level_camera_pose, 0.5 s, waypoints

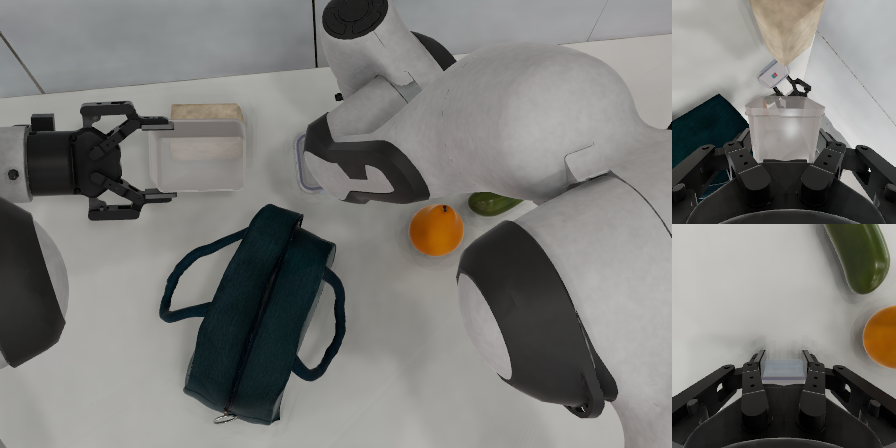R 86 992 492, 21 98 3, 12 0 -99, 43. L -203 876 417, 97 21 14, 2 -63 78, 74. Camera 1017, 0 93 36, 100 0 0
R522748373521598503512500401043 L449719354597521514502437578074

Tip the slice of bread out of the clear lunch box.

R522749373521598503514500401003 L449719354597520513503438578034
